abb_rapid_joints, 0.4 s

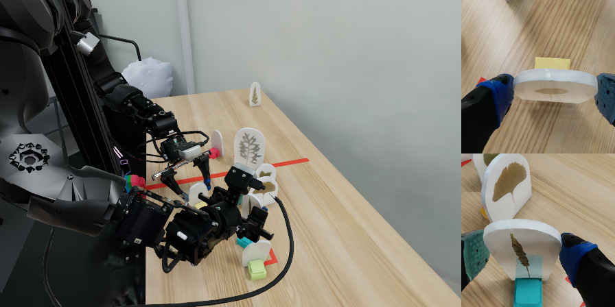R joints 15 52 -42 52 33 37 23, 338 -252 118, 69 55 -46, 62 -78 0, 47. L joints -13 -2 55 71 -9 -14 28, 232 -141 73, 29 -69 -67, -92 -40 1, 57. Camera 196 -592 526, 21 78 -59, 96 -27 0
T_ROB_R: MoveAbsJ [15.3,51.8,-41.6,52.3,32.9,36.7,23.3], vmax, fine, tool0;
T_ROB_R: g_MoveTo 47.2;
T_ROB_L: MoveAbsJ [-12.7,-2.0,55.3,70.5,-8.6,-13.9,28.0], vmax, fine, tool0;
T_ROB_L: g_MoveTo 56.5;

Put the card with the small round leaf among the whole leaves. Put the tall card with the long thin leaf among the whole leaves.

T_ROB_R: MoveAbsJ [15.8,52.5,-43.5,53.0,34.0,35.6,23.4], vmax, fine, tool0;
T_ROB_R: g_MoveTo 4.0;
T_ROB_L: MoveAbsJ [-16.2,2.0,59.4,61.7,-8.5,-13.5,23.5], vmax, fine, tool0;
T_ROB_L: g_MoveTo 15.8;
